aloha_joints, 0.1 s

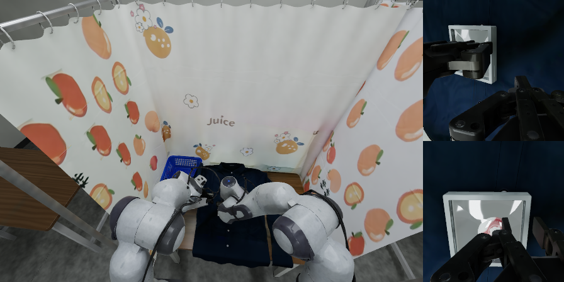R joints 21 17 11 -135 -11 152 39, 433 -32 43, 2 -3 -100, -2 100 -3, 33. L joints -39 13 20 -137 -68 142 36, 463 65 83, 1 -55 -83, -1 83 -55, 0. Camera -50 42 1152, 70 3 -71, 4 -100 -1
[-0.680, 0.231, 0.345, -2.393, -1.181, 2.476, 0.628, 0.01, 0.367, 0.298, 0.188, -2.355, -0.187, 2.649, 0.673, 0.37]

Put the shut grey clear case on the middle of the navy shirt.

[-0.654, 0.344, 0.308, -2.305, -1.307, 2.421, 0.726, 0.00, 0.346, 0.314, 0.214, -2.352, -0.131, 2.663, 0.646, 0.37]
